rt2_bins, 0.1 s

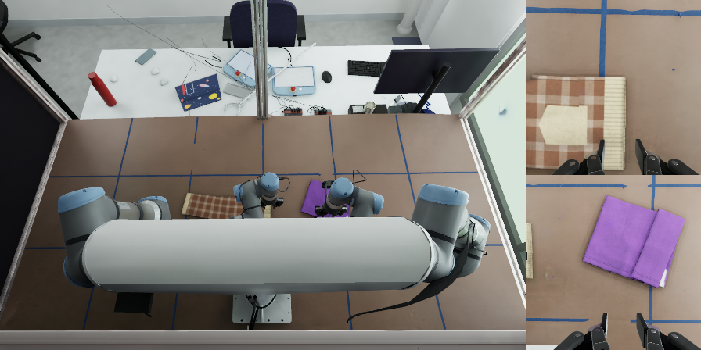R 297 -301 182, 0 0 -100, -1 -100 0, 43. L 391 -36 53, 0 0 -100, 1 -100 0, 44. Camera -163 -26 1544, 44 1 -90, -1 -100 -2

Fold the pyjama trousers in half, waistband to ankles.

0 128 128 128 128 128 128 127 128 128 126 128 128 128 126
